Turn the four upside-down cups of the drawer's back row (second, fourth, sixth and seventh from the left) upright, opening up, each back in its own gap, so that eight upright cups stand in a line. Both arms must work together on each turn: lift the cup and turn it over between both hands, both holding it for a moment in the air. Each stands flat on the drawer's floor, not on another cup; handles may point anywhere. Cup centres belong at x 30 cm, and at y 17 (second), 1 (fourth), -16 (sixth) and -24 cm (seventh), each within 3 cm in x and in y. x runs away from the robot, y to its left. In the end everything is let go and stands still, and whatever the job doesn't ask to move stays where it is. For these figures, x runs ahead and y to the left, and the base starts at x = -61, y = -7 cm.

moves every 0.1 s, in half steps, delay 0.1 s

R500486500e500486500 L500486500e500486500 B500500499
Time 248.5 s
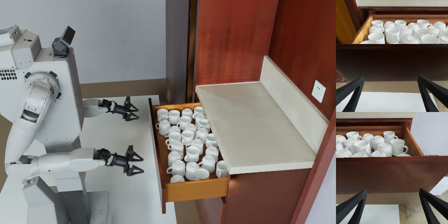C534 R465797561593536508509500400089e307786553 L451797682593536509510500400089e294784662 E500547

R498476500e498472498 L500474502e500472502
R498464500e498460498 L500462502e500460502
R498460500e498456500 L500458502e500456502
R498458500e498454500 L500456500e500456500
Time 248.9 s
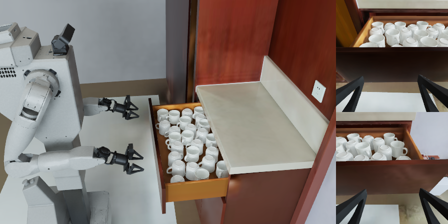C534 R465792561593536508509500400089e307782553 L451793682593537509510500400089e294780662 E500547

R498458500e498454500 L500454500e500456500
R498458500e498454498 L500454500e500456500
R498458500e498454498 L500454500e500456500
R498458500e498454500 L500456500e500454500
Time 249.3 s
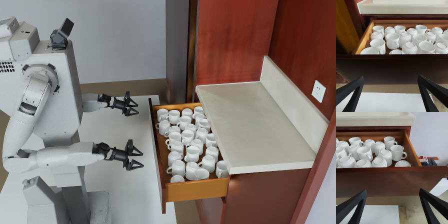C534 R465785561593536508509500400089e307775553 L451786682593537509510500400089e294773662 E500547

R498458500e498454500 L500456500e500454500
R498458500e498454500 L500454500e500454500
R498458500e498454498 L500454500e500456500
R498458500e498454498 L500456502e500456500
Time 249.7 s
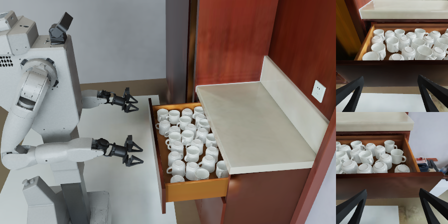C534 R465778561593536508509500400089e307768553 L451779682593537509510500400089e294766662 E500547

R498458500e498454500 L500456502e500456500
R498458500e498454500 L500456500e500454500
R498456500e498454500 L500454500e500454500
R498456500e498454500 L500454500e500454500
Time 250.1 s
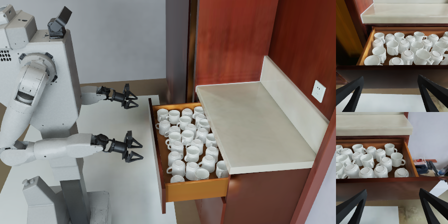C534 R465771561593536508509500400089e307761553 L451772682593537509510500400089e294759662 E500547

R498456500e498454498 L500454500e500456500
R498458500e500454498 L500456500e500456500
R498458500e500454500 L500456500e500456500
R500456500e500454500 L500454500e500454500
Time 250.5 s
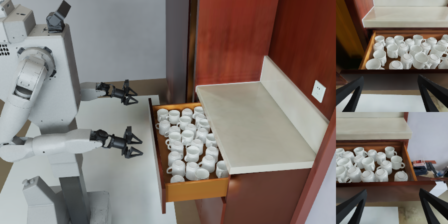C534 R465764561593536508509500400089e307754553 L451765682593537509510500400089e294752662 E500547

R500456500e500454500 L500454500e500454500
R498456500e498454498 L500456500e500454500
R498464500e498460500 L500462502e500462500
R498478500e498474500 L500474502e500476500
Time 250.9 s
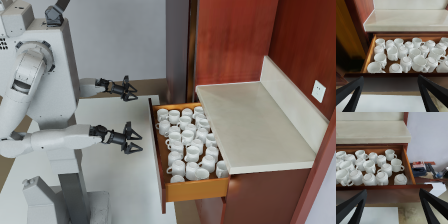C534 R465758561593536508509500400089e307748553 L451758682593537509510500400089e294746662 E500547

R498490500e500486500 L500486500e500488500
R498496500e500494498 L500494500e500494500
Re500496498 Le500496500
Re500496500 Le500496502
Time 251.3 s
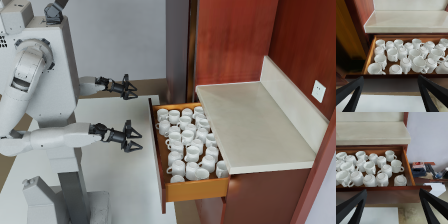C534 R465756561593536508509500400089e307746554 L451757682593537509510500400089e294744662 E500547

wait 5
B505501500
B510502500
B514503501
B518504501
B519505501
B519505501
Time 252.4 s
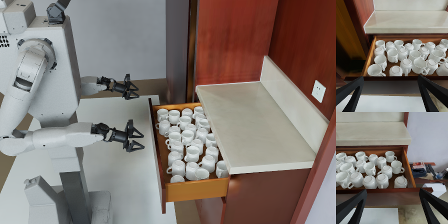C534 R469756562593536508509500400089e310746554 L455757683593537509510500400089e297744663 E500547

B519505501
B519504501
B519504500
B519504501
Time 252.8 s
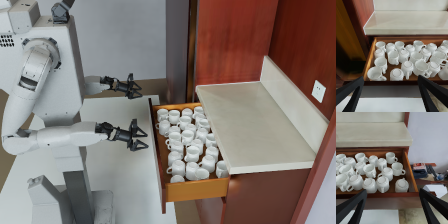C534 R474756564593536508509500400089e315746556 L460757685593537509510500400089e302744665 E500547

B519505501
B519505501
B520505501
B520505501
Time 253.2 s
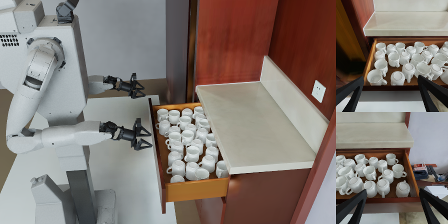C534 R479756565593536508509500400089e320746557 L464757687593537509510500400089e306744666 E500547

B520505501
B519505501
B519505501
B519504501
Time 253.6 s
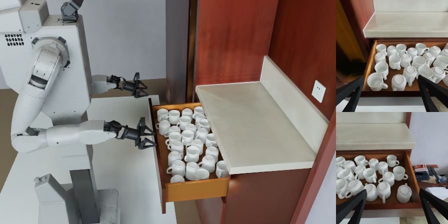C534 R484756567593536508509500400089e325746559 L469757688593537509510500401089e311744667 E500547

B519504501
B519504502
B519505502
B519505501
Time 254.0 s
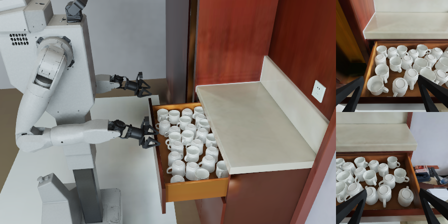C534 R489756569593536509509500400089e330746560 L474757690593537510510500401089e316744669 E500547

B519505501
B519505501
B519505501
B519505501
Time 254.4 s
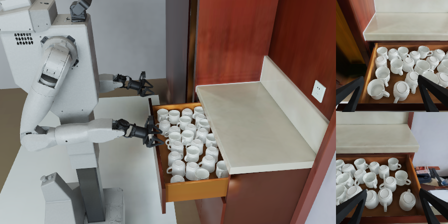C534 R493756570593536509509500400089e335746562 L478757692593537510511500401089e320744670 E500547

B520505501
B520504501
B520504501
B519504502
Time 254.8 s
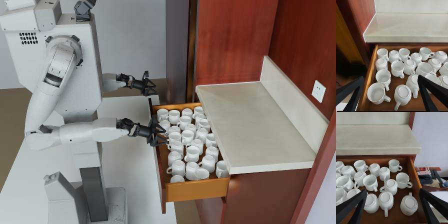C534 R498756572593536509510500400089e339746563 L483757693593537510511500401089e325744672 E500547

B519505502
B519505501
B519505501
B519505501
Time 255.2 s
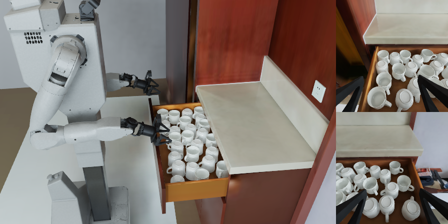C534 R503756574593536509510500400089e344746565 L488757695592537510511500401089e330744673 E500547

B519505501
B519505501
B519505501
B519504501
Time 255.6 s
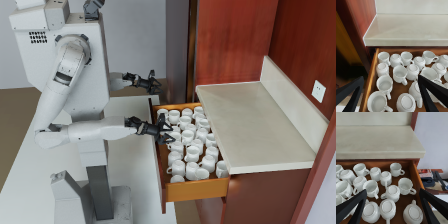C534 R508756576593536509510500400089e349746566 L492757697592537510511500401089e334744675 E500547

B519504501
B519504501
B520505502
B520505502
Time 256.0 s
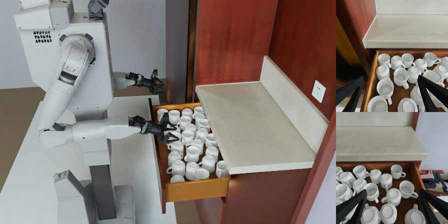C534 R513756578593536510510500401089e354746568 L497757699592537511511500401089e339744676 E500547

B520505501
B519505501
B519505501
B519505501
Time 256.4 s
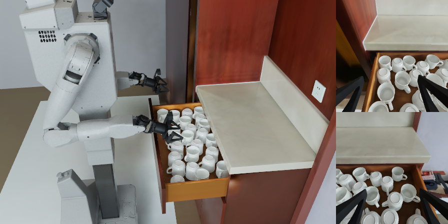C534 R518756580593536510510500401089e359746569 L501757701592537511512500401089e344744677 E500547

B519505501
B519504501
B514503501
B510502501
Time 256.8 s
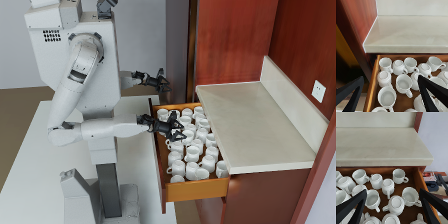C534 R522756581593536510511500401089e363746570 L506757702592537511512500401089e348744679 E500547

B505502500
hold
hold
hold
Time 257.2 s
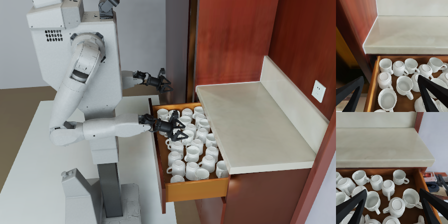C534 R523756582593536510511500401089e365746569 L507757703592537511512500401089e350744679 E500547

hold
R504502496502492498495 L508504487500502502492
R509508493502484496495 L515510472500504502492
R514520483505472494486 L528520447500506504500
R519528478505462494489 L538530432501508506500
R525532473505456492478 L550538413501512508500e548518503
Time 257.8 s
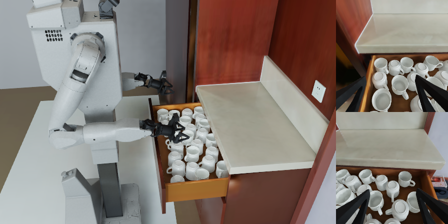C534 R525761581590533530530505405073e368745560 L511761693592539507507501400081e353746679 E500547

R523518478503470494484 L536522446500506504500e533512510
R523520476503468492493 L539524442500508504500
R515514490505474494500 L523516470
R520518484505470494489 L537528436502508504500
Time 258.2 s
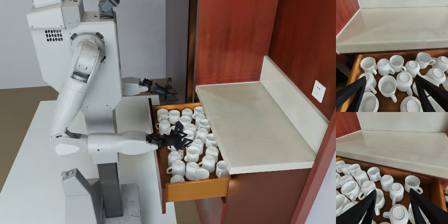C534 R528765579581526552552507415056e376745545 L518768681590543502501501400081e361749679 E500547

R523524476505464492488 L550538413501510506500
R525520479505466492488 L561546388499514508500
R523514476500478496495 L565542390499514508500e580516489
R513502489500490498500 L564542396501512508500e581514493
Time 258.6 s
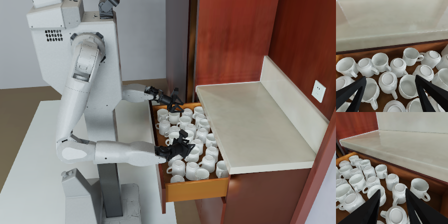C534 R532771573569523568569506428039e385744535 L527777660588547494493501400081e371751676 E500547

R506496503e511496495 L540522444502508504500e555508510
R499498506 L540522444502508504500
R498498502e500498500 L526514467e539504512
R500496500 L537528436501508506500
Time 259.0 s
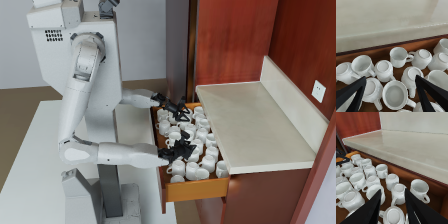C534 R532771574568522570570506429039e388744533 L535785648585552489487502401081e383753675 E500547

R500496500 L552532411501510506500
L566546399501512508500
L567538387499514508500e600496473
L567536391499512508500e605490478
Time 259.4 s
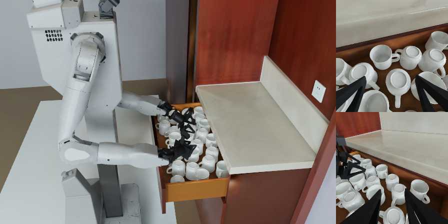C534 R532771574568522570570506429039e388744533 L544794628580557483478501402081e397754671 E500547

L570538397501512506500
L576546434502508504500
L574546450
L558538470
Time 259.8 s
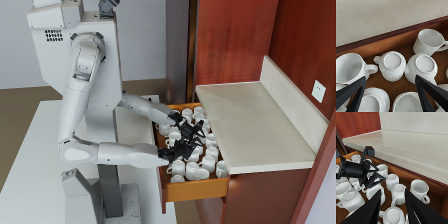C534 R532771574568522570570506429039e388744533 L557805613577560478472500404081e415751667 E500547

L544528485e565482509
L523510493e540490519
L515498506
L508496515
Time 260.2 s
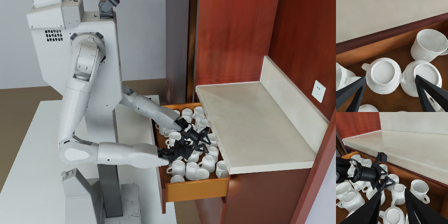C534 R532771574568522570570506429039e388744533 L562809611577560477472500404081e424749666 E500547

hold
L500496498
L500496498
hold
L500496500
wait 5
L506506501
L512512501
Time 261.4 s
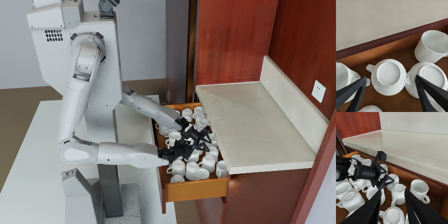C534 R532771574568522570570506429039e388744533 L563810611577559478472500404081e425749666 E500547

L514516502
L516508500e528490515
L517502496e530490517
L516498502
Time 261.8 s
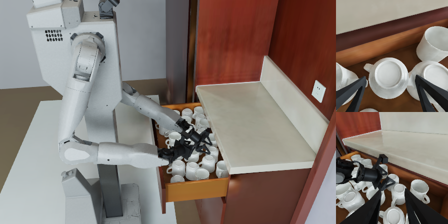C534 R532771574568522570570506429039e388744533 L564813609577560476471499404081e428748667 E500547

L515502512
L511508507
L510510501
L508504501e521492514
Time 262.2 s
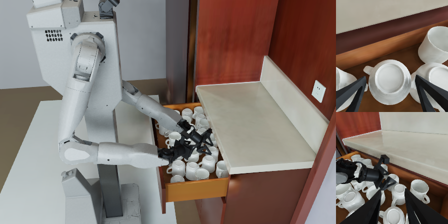C534 R532771574568522570570506429039e388744533 L566816612577560478472501404081e431747668 E500547

L508494497500500500460e516494516
L508492501500502500460
L507494507500500500460
L505494507500500500460
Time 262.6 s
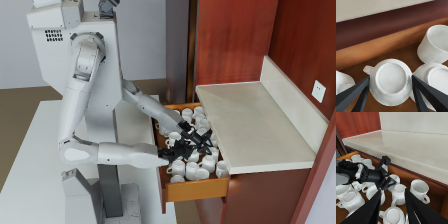C534 R532771574568522570570506429039e388744533 L566815610577560477471500404068e433747669 E500547

L504494504500500500460
L504494504
L504496502
L502496502
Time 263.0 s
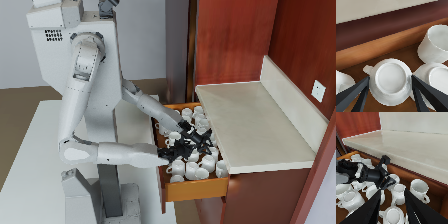C534 R532771574568522570570506429039e388744533 L566815610577560477471500404068e432747670 E500547

L500496500
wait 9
L496482502498500498490
L492466503
L487450505494500495490
L481442504491500493490
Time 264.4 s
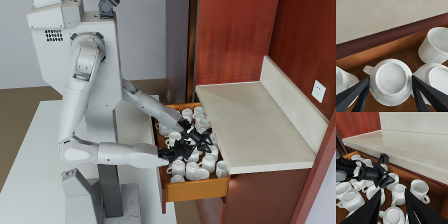C534 R532771574568522570570506429039e388744533 L565811612577560477471500404068e430748673 E500547

L477442506491502491490
L475446505491504491490e469510545
L473448505489502493490e469508543
L473444505489502493490
